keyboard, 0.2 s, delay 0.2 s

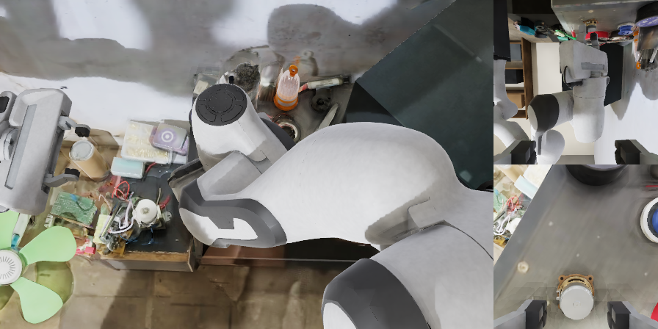R -31 928 336, 1 100 -1, 89 -1 46, 46. L -260 781 325, 99 -12 -11, 11 0 99, 59. Camera 959, 0 93 36, 100 0 0

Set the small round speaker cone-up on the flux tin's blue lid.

L> z2
